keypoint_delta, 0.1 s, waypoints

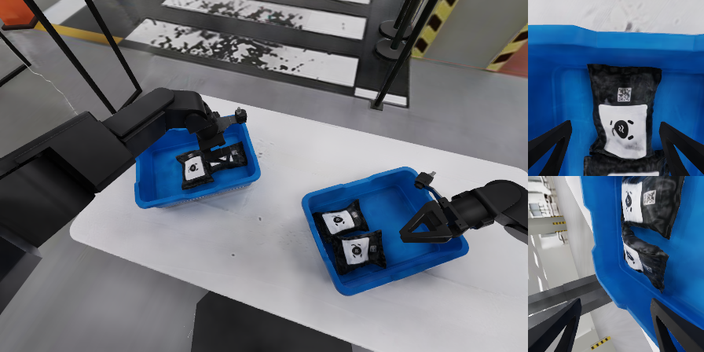R 298 489 136, -83 50 -26, 49 87 9, 67. L -121 542 402, 24 97 11, 31 3 -95, 88. Base. Camera 600, 0 87 50, 100 0 0

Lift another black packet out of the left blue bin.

R498490500499497499503504500 L499507500501499495499499504 B500500500
